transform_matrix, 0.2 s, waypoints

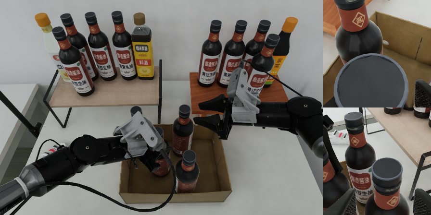R 324 -87 260, 30 87 -39, 94 -34 -5, 50. L 266 23 207, 43 -70 -57, -85 -53 1, 51. Camera -1 -3 708, 61 4 -79, 2 -100 -4
right matrix: 0.174 0.937 0.301 0.324 0.347 -0.345 0.872 -0.087 0.922 -0.048 -0.385 0.260; gripper: 0.050
left matrix: 0.309 -0.847 0.432 0.266 -0.483 -0.531 -0.696 0.023 0.819 0.006 -0.573 0.207; gripper: 0.051

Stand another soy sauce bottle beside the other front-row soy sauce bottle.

right gripper: 0.051
left matrix: 0.288 -0.855 0.431 0.269 -0.483 -0.519 -0.705 0.024 0.827 -0.005 -0.563 0.214
